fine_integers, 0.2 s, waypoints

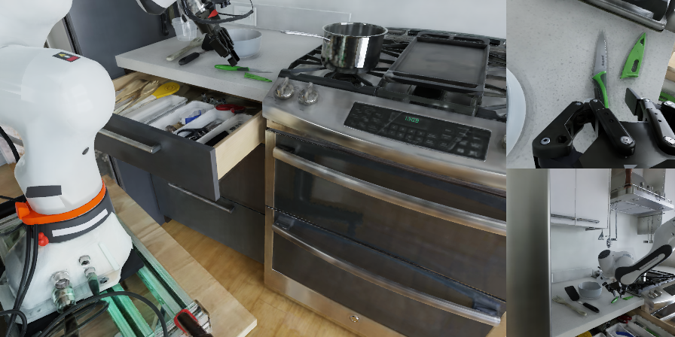R 606 280 38, 33 -44 -84, -77 -64 3, 41. Camera -59 -518 363, 55 59 -59, 73 -68 -1
60568,28008,3776,25214,-11634,7313,4082

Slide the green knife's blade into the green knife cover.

61917,28264,4114,24826,-11862,8077,4000
